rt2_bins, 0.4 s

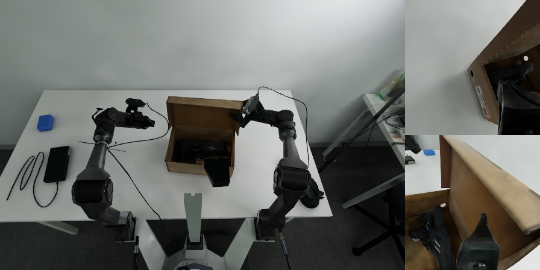R 425 -173 298, 54 75 -38, 84 -52 16, 61. L 374 193 263, 45 -50 -74, -42 -85 31, 0. Camera -191 -11 1037, 55 -2 -84, 0 -100 2

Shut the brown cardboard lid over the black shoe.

0 88 126 118 96 122 136 75 128 128 128 128 128 128 255
